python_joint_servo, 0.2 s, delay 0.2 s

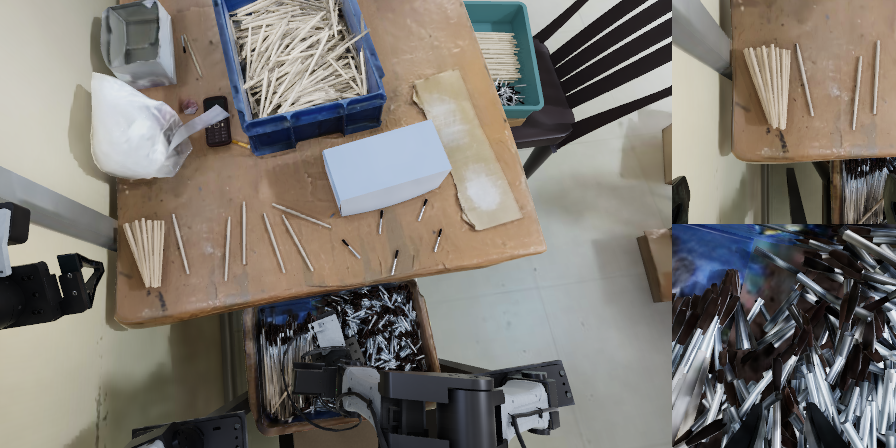R joints 78 132 56 -3 24 61, 140 24 -140, 43 8 -90, 25 -97 3, 21. L joints 14 78 98 -84 6 12, 276 359 295, 45 -1 -89, 1 -100 1, 98. Camera 150 12 760, 29 -4 -96, -15 -99 0
right.servo_j([1.363, 2.311, 0.980, -0.057, 0.416, 1.066])
right.gripper.move(0.021)
left.servo_j([0.241, 1.361, 1.708, -1.468, 0.113, 0.207])
left.gripper.move(0.098)

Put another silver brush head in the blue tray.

right.servo_j([1.312, 1.882, 0.819, -0.325, 0.409, 1.136])
right.gripper.move(0.040)
